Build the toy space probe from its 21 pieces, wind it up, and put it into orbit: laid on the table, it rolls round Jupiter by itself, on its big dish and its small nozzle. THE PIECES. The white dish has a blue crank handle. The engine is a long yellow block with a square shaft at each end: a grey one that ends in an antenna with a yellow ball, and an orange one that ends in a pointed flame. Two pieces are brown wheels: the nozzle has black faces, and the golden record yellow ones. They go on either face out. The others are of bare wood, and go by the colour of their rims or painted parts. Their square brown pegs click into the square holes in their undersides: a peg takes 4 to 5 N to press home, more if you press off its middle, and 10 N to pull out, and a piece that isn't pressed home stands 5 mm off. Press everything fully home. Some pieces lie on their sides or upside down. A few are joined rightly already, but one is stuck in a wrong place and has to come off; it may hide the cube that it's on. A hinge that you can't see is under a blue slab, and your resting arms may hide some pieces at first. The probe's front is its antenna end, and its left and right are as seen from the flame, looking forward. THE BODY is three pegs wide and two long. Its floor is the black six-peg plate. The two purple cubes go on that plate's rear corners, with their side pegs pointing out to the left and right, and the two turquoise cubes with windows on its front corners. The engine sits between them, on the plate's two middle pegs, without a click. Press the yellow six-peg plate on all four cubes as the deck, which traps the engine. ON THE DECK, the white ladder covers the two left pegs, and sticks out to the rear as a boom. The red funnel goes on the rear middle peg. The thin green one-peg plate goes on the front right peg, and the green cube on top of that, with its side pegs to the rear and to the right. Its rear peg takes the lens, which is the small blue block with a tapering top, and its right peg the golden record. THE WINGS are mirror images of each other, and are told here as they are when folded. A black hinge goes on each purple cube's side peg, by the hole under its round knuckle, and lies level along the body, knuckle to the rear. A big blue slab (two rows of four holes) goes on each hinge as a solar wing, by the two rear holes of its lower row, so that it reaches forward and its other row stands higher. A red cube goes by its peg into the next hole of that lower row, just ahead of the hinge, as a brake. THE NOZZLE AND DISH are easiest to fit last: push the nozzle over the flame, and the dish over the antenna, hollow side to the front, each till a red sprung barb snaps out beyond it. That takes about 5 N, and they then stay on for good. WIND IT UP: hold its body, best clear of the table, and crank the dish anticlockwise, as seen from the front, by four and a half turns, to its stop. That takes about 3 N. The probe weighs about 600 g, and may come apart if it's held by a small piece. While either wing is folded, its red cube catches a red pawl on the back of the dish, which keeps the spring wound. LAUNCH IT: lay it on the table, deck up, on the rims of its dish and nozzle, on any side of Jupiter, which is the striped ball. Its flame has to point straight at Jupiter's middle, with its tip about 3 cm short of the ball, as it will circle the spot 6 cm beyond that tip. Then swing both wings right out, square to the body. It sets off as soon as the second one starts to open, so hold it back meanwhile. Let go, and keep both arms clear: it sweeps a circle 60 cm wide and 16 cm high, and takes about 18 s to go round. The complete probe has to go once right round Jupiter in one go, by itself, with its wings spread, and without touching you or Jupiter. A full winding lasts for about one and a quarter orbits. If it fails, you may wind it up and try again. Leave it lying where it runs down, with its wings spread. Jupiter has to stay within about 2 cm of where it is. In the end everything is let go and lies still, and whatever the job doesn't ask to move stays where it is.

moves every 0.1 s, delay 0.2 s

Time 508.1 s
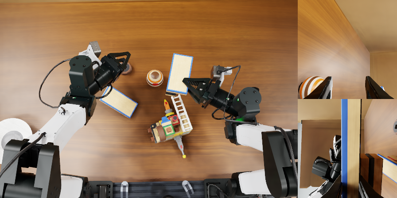C572 R524679325412501547500600499016 L476681346554535576545411508037

L459491507504492519500
L457488505505492521500
L455491500503493522500
L459492500502493520500
L458489498502494521500
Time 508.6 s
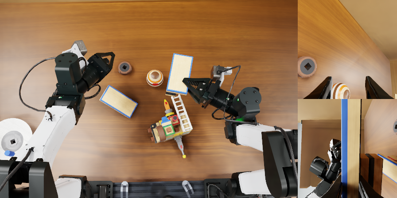C572 R524679325412501547500600499016 L463682343540549578562423516037

L456491493500495523500
L459491494500495521500
L459489491500496521500
L459491486498497522500
L461491487498497521500
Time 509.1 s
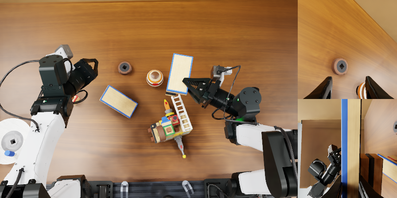C572 R524679325412501547500600499016 L450681337524560576576439524037

L462489485497498521500
L463490482496499521500
L463491481496499520500
L472490490499499516500
L477491492498500513500
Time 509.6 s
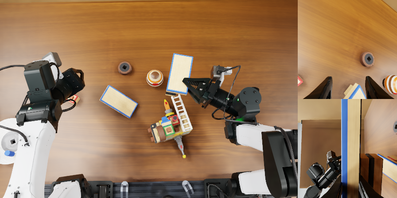C572 R524679325412501547500600499016 L439680326510571570586459530037

L479494490497500512500
L479493490497499511500
L480492492498499511500
L482492494498499509500
L483493495498499509500
